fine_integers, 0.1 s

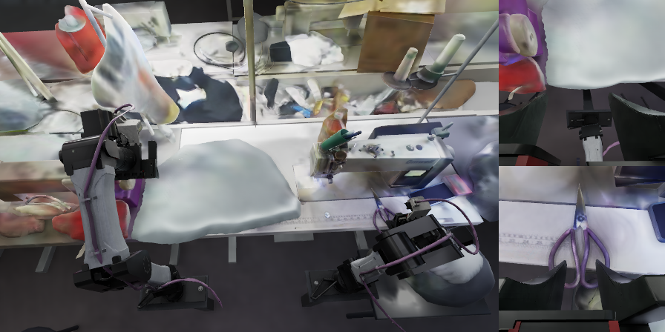R 187 -504 46, 84 8 -53, 11 -99 2, 42. L 275 325 313, 49 -1 -87, -1 -100 1, 87. Camera -108 10 932, 54 0 -84, -4 -100 -3
18688,-50418,4589,-27129,-1565,-15043,4232,27484,32478,31293,30304,-75,7858,8700

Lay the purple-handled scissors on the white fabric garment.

18882,-50317,2239,-27025,-1120,-14806,4124,27493,32469,31310,30298,-75,7871,8700
